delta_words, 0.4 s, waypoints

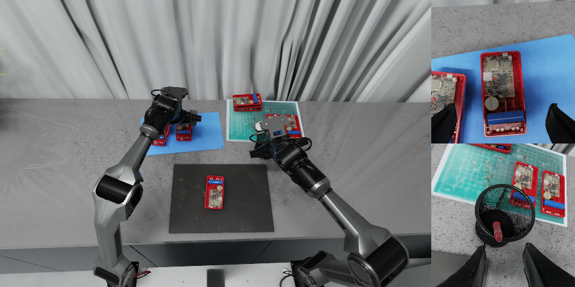R 200 657 444, 7 72 69, 96 -24 16, 31. L -116 707 586, 6 81 58, 100 -1 -9, 80. Camera 821, 2 83 56, 100 -2 0

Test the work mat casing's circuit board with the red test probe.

R left 6 down 33 away 25 tipnear 1 cw 6 tipleft 8 close 1 L right 1 down 4 away 4 tipaway 0 open 1
